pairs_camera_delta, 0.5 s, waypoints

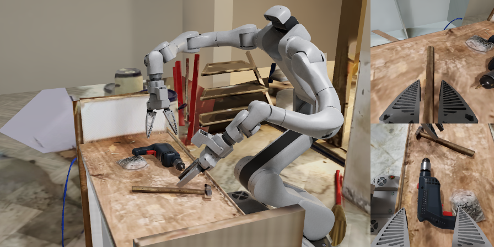R -102 49 1938, 11 99 1, -94 11 -33, 119. L -15 216 1659, -69 65 32, 10 -34 93, 50. Camera 828, 0 -94 -34

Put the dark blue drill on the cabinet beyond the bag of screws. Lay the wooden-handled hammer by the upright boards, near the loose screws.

R: position x=+18 y=+42 z=-17 rotation rx=+0.6 ry=-0.8 rz=-0.7 | L: position x=-9 y=+20 z=+5 rotation rx=+0.0 ry=+0.6 rz=+0.1 grip=+1
